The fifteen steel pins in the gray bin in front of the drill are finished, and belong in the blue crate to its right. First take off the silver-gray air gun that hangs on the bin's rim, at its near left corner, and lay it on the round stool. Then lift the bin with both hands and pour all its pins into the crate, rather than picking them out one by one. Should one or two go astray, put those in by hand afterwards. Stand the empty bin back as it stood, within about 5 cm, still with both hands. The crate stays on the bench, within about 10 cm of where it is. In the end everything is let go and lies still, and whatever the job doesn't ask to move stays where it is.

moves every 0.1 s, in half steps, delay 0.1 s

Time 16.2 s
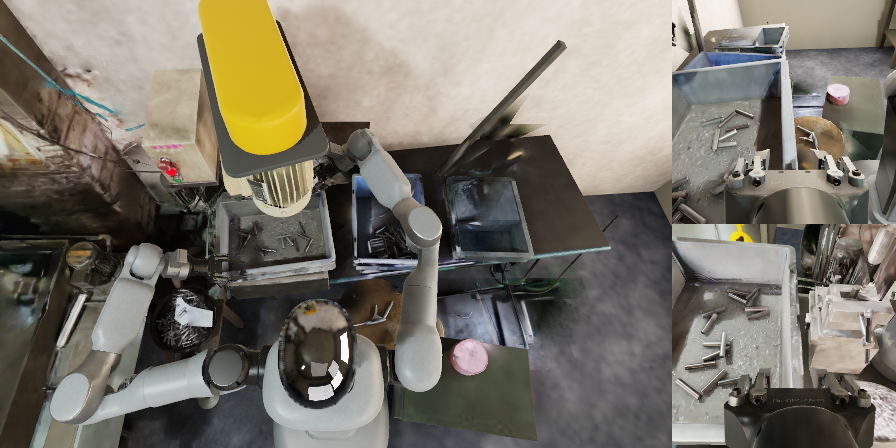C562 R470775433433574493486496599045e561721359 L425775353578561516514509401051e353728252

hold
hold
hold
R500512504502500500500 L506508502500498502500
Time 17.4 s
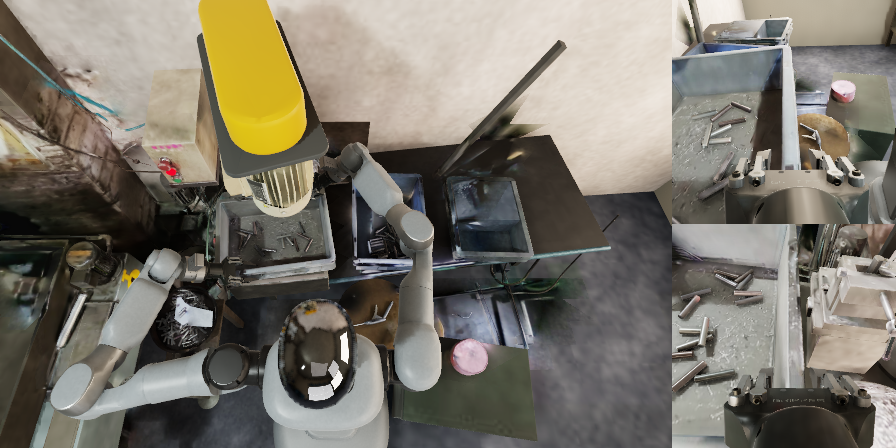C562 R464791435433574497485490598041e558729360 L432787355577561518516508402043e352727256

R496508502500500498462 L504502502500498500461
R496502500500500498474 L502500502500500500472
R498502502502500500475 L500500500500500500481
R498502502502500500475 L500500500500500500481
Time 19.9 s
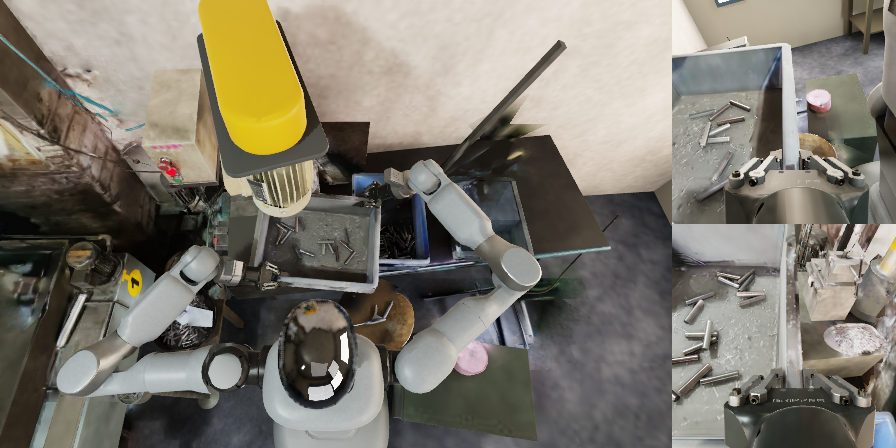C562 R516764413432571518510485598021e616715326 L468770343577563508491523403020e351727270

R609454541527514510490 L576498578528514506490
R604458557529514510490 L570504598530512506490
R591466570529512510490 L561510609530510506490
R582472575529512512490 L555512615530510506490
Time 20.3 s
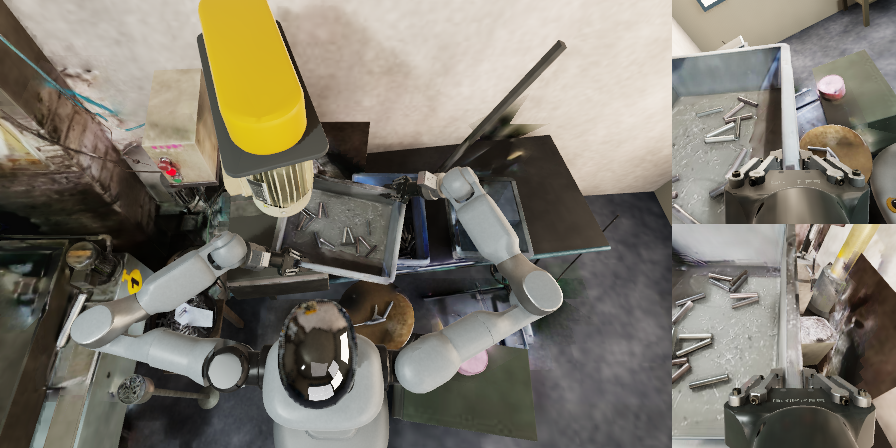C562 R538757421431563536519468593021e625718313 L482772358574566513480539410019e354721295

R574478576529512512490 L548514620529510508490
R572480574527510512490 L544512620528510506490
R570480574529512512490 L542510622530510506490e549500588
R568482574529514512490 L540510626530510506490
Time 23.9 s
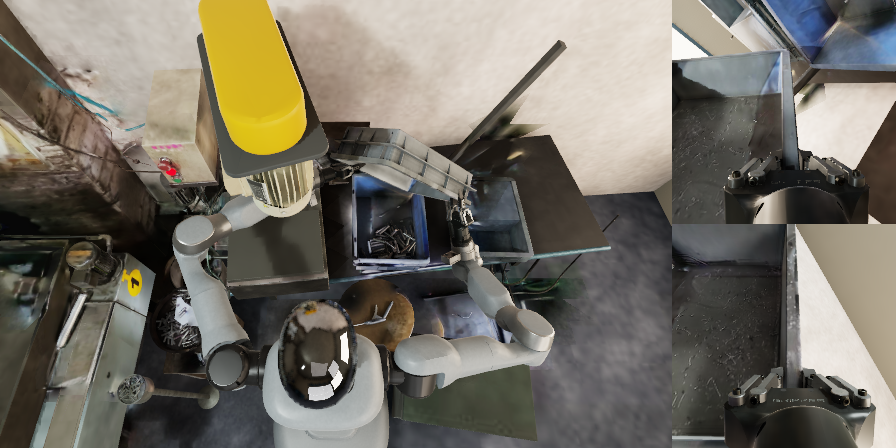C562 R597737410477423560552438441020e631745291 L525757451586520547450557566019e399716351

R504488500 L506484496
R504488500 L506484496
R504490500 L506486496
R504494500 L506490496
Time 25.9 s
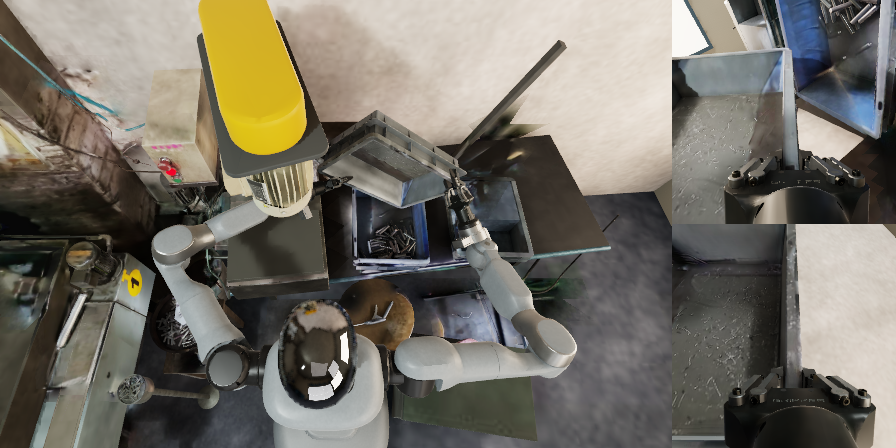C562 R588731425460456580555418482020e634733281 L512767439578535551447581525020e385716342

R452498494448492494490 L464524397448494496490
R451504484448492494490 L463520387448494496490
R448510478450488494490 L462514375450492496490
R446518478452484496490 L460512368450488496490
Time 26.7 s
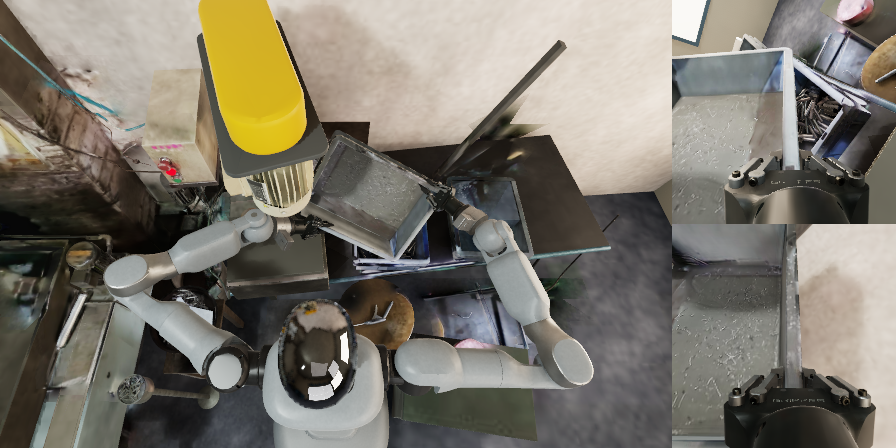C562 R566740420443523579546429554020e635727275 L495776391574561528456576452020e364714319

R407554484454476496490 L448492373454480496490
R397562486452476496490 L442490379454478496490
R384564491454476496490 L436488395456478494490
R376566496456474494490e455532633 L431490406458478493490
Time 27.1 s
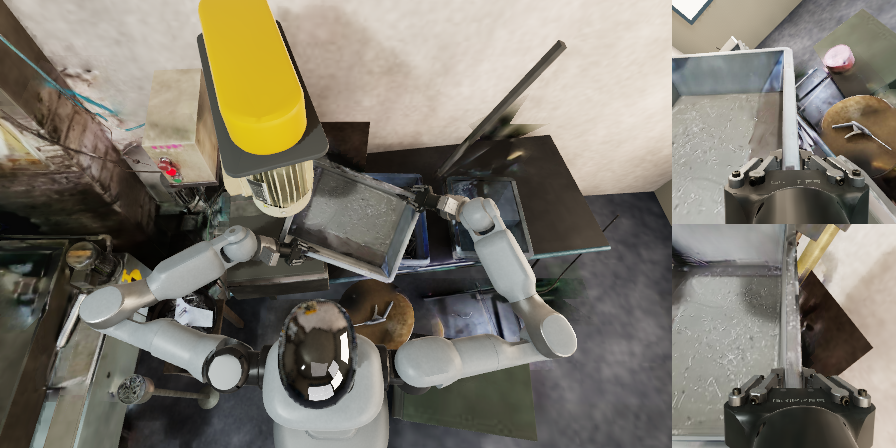C562 R547752416433549556533452581020e632732293 L483776365572567517468554422020e355718300

R371566504462476495490e443526636 L428492428462478493490
R369562509466478495490 L424494446466478493490
R368558515471478492490 L423498466473478492490
R368554521475478492490 L420502477475480490490
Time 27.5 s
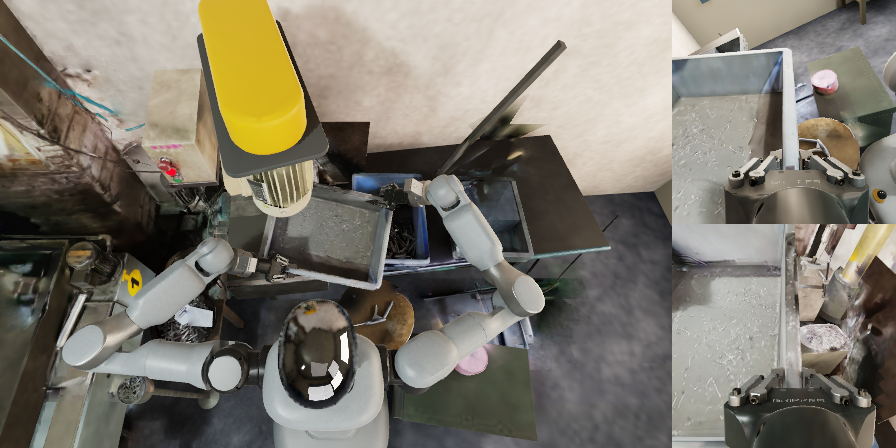C562 R522765416429564529517475595020e620736319 L469775351573567511484532407020e351725278

R367554527477480492490 L416506491477480490490
R369556530479480490490 L416510499479480490490
R375552532481482490490e375472600 L417514507483480491490
R379552532483484491490e368468588 L419518513485482491490
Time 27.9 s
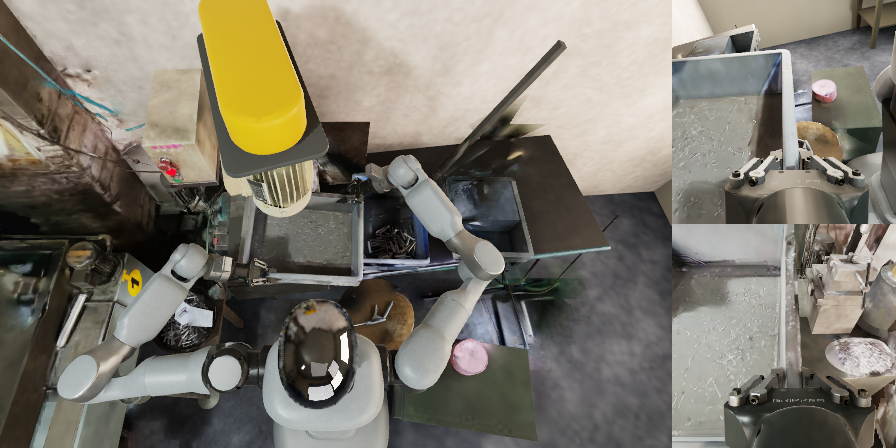C562 R495774422430571508502490599020e599735342 L453776348576564510498518402019e351730262

R397550530487486491490 L428520516487484493490
R409546529491488493490 L434522517489486493490
R428542522491490493490 L447520516493490493490
R440540519493492493490e399486528 L455522514495492494490
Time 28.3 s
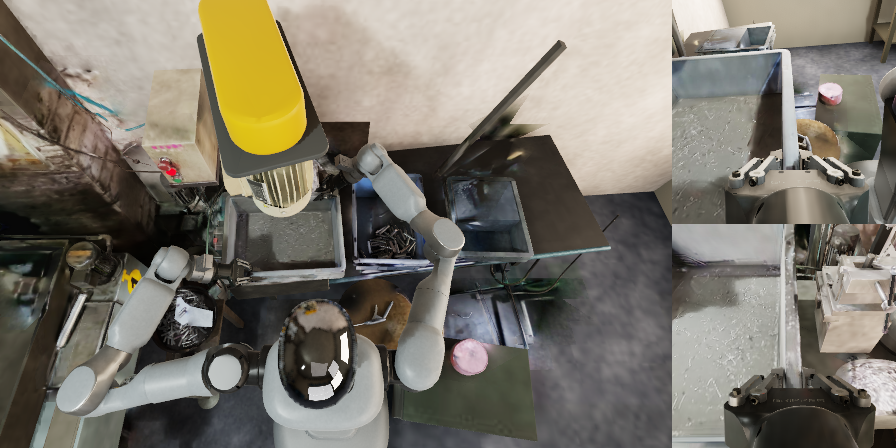C562 R475783428433574496492498600020e575731356 L440780350578562513508510401019e352731256

R457534515494494496490e418488517 L465520513496492496490
R467534511496496496490 L471520510496494496490
R477530508 L479520508496496498490e498486502
R484528505498498498490 L483520509e498486504
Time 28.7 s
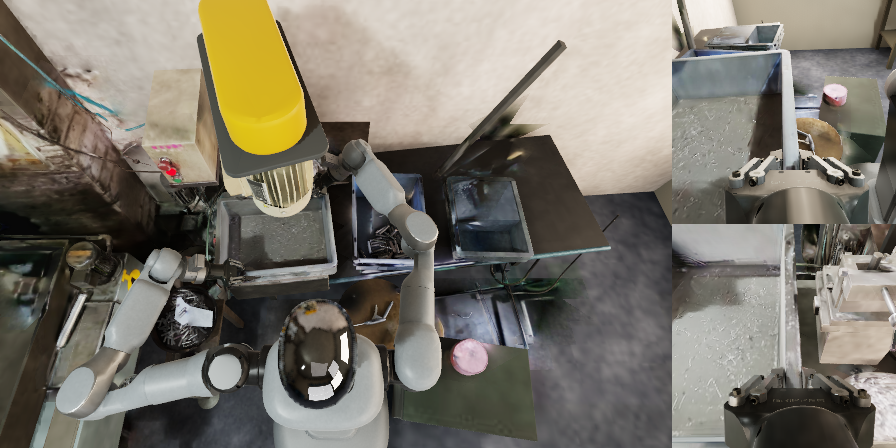C562 R466788431435575492489501599020e559729360 L434785352578560514512507401019e352731255

R492524501 L490512505
R496522500 L490512503
R498518498 L492512501
R500514496e490496501 L494510502
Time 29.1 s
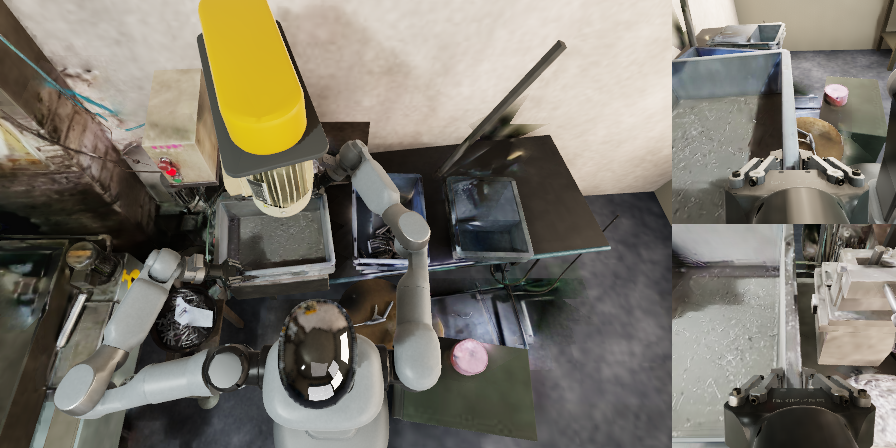C562 R465790432435575491488501599021e555730360 L433786353579560514513507401019e352729256

R500512496e492494501 L494508500
R502512496 L494506500
R500512496 L496506500
R500512496 L496506500
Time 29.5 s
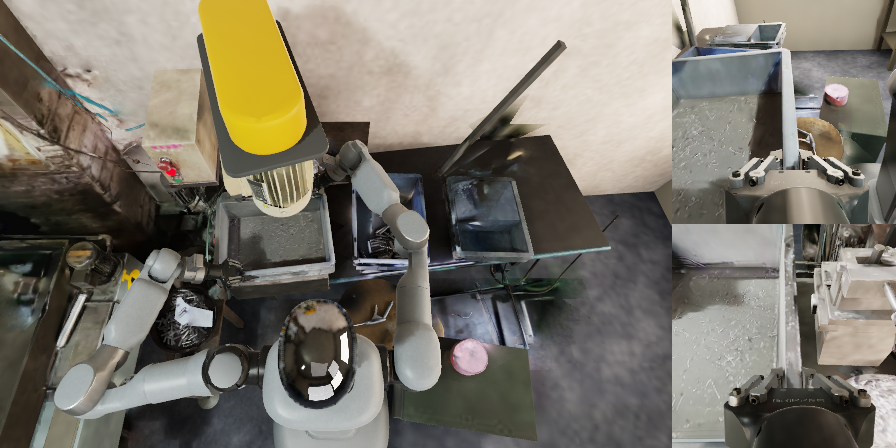C562 R464791433435575491488501599021e554729360 L433787353579560514513507401019e352729256

R500510496 L496506500
R502510496 L496504500
R502510496 L496502500
R502510496
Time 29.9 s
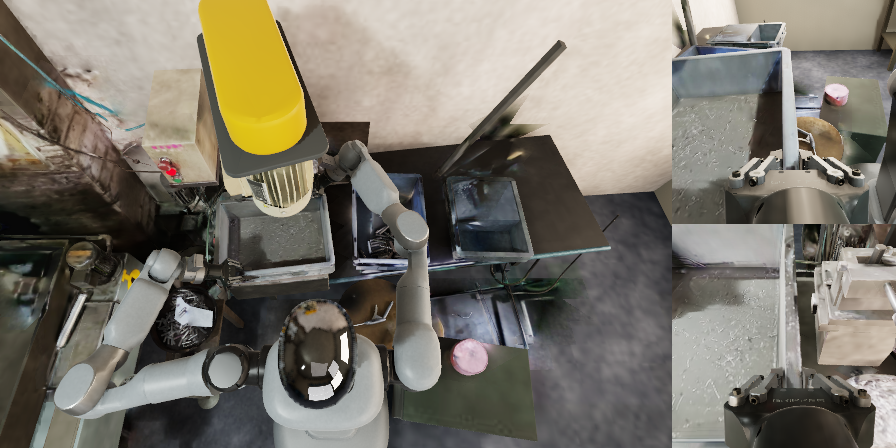C562 R464791433435575491488501599021e554729360 L432787353579560514513506401019e352729256

R502508496498498498523 L498500500500498500525
R502506496498498498524 L498500500500498500525
R506496496500500498521 L494490498500500500522
R512480501502500500507 L491480493500502500507
R520458506504500502500 L478460494502502502500
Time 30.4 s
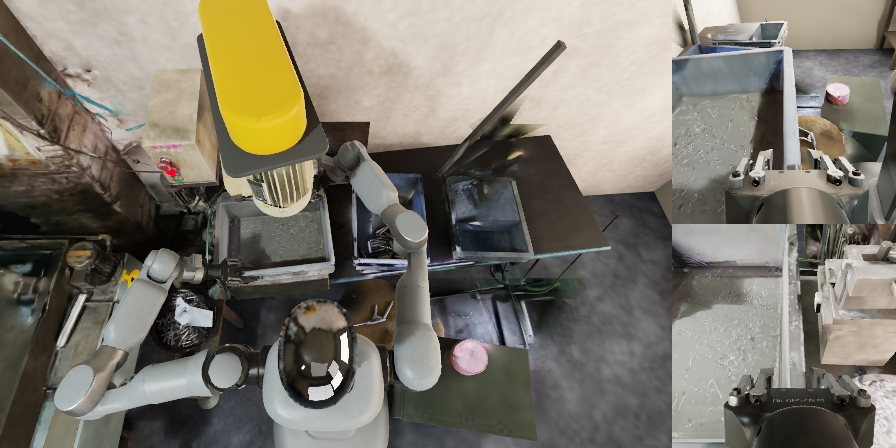C562 R464791432436576490487502599043e554729360 L431786354578560515514507401043e352730255

R524444506506500502500 L473446492
R534430505506500502500 L473442488
R538424501506498504500 L476446480502500502500
R545438496e551456490 L486462479
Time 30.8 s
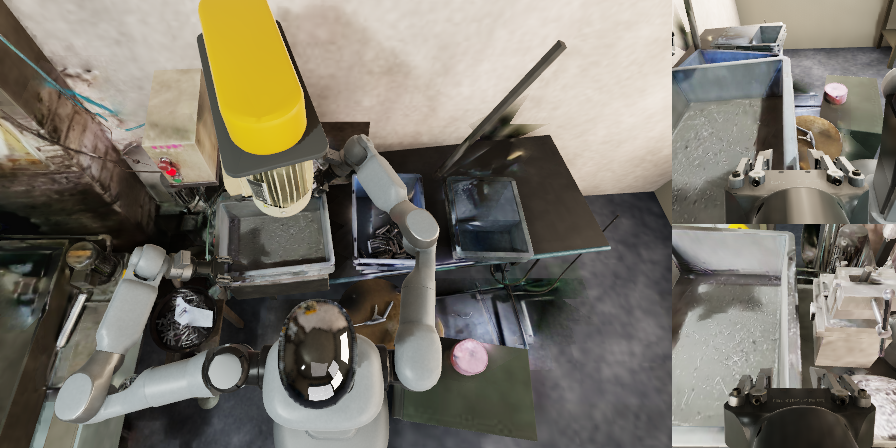C562 R469781432434575493487498599044e561724359 L425776352578561515513508401044e353731252

R547456490e553458486 L496476480e506490480
R545480492 L501490482e503484488
R531486494 L505496490
R514492495 L507500493
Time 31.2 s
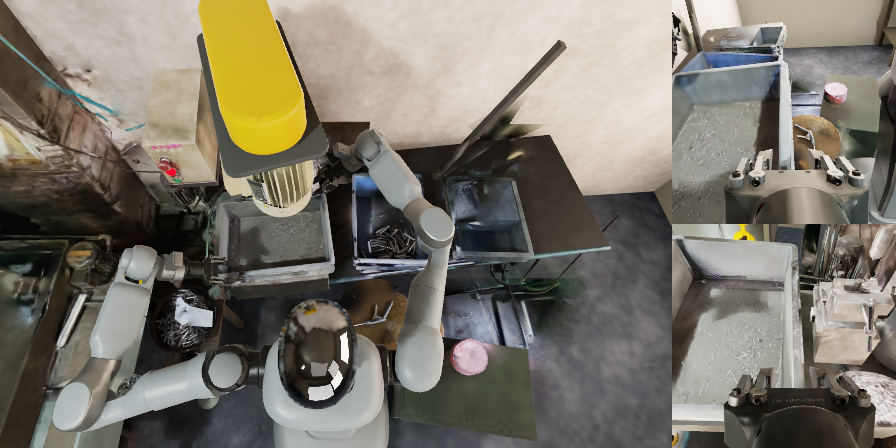C562 R476773431433574493487497599044e569718358 L423772350577562516514509401044e354730249

R508494499 L506500495
R506496500 L506500495
R506498500 L506500495
R504498500 L504500494
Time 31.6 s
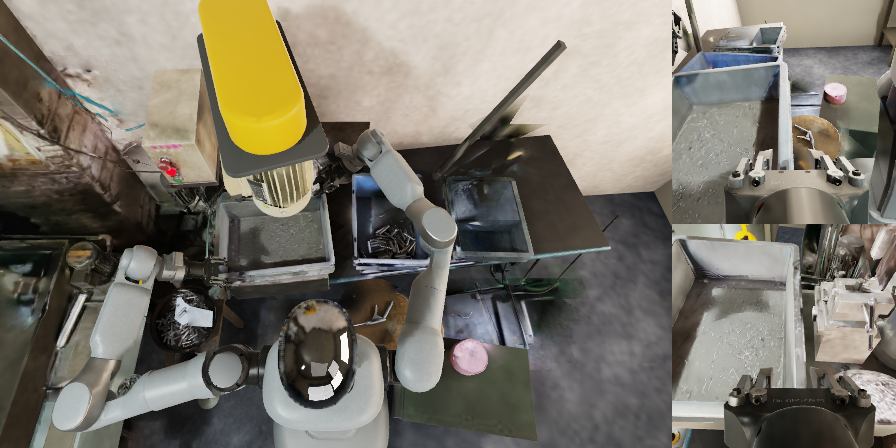C562 R477772430433574493487497599044e570718357 L424772349577562516513509401044e354730249

R504498502
R504498500
hold
hold
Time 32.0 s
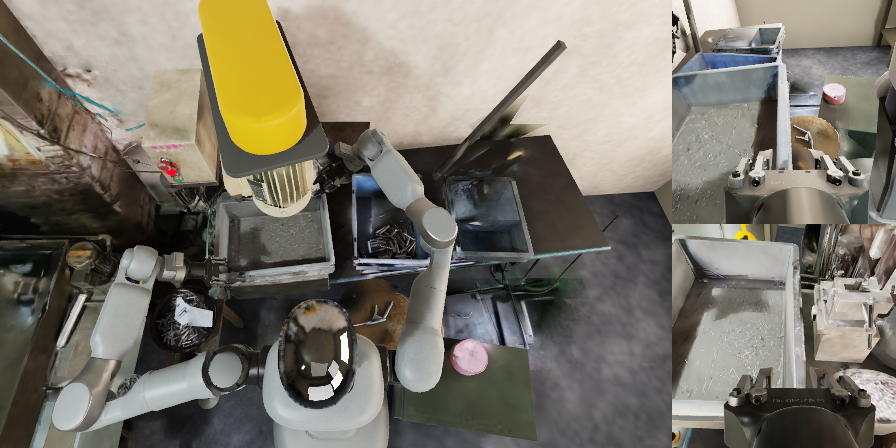C562 R478772430433574493487497599044e570718357 L424772349577562515513509401044e354730249

hold
hold
hold
hold
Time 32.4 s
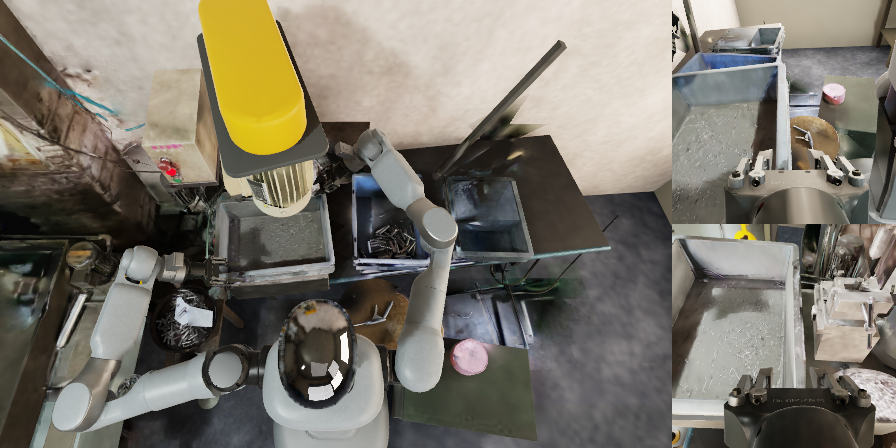C562 R478772430433574493487497599044e570718357 L424772349577562515513509401044e354730248

hold
hold
hold
hold
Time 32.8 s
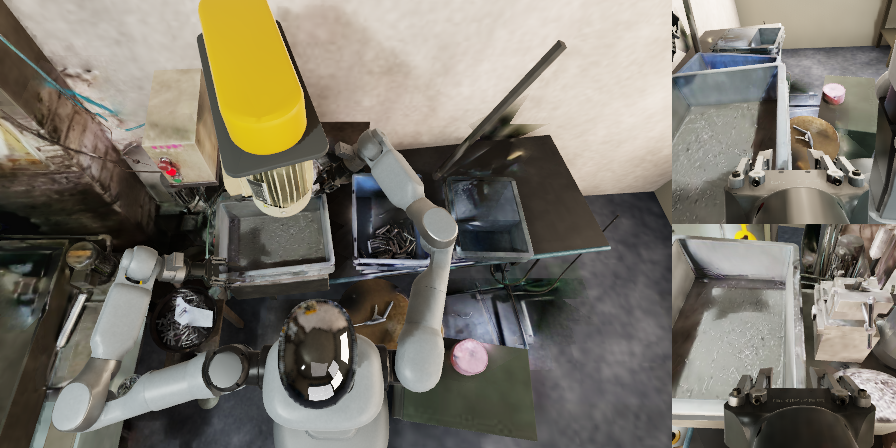C562 R478772430433574493487497599044e570718357 L424772349577562515513509401044e354730248

hold
hold
hold
hold
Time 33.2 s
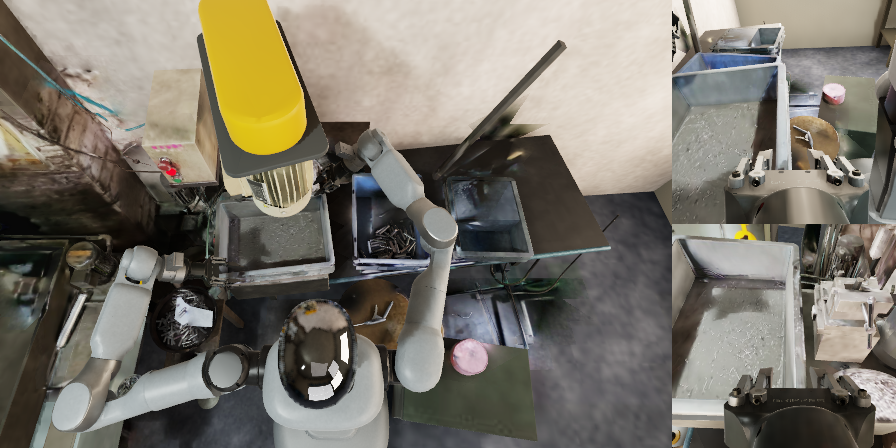C562 R478772430433574493487497599044e570718357 L424772349577562515513509401044e354730248

done
